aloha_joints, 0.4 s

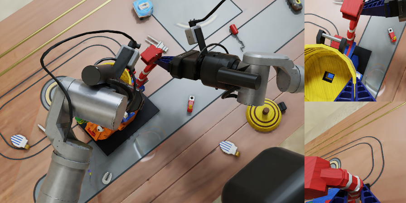R joints -36 -61 25 -125 -34 50 -9, 523 -145 155, 84 35 -40, 5 -81 -59, 18. L joints -100 47 -51 -79 96 84 95, 470 -7 241, 22 -46 -86, -90 -43 0, 4. Camera 142 183 1201, 26 -21 -94, -63 -78 0
[-1.737, 0.821, -0.887, -1.371, 1.674, 1.462, 1.666, 0.04, -0.637, -1.072, 0.433, -2.173, -0.598, 0.879, -0.162, 0.17]

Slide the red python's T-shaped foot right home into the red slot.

[-1.737, 0.821, -0.887, -1.371, 1.674, 1.462, 1.666, 0.00, -0.662, -1.035, 0.451, -2.179, -0.568, 0.916, -0.149, 0.00]
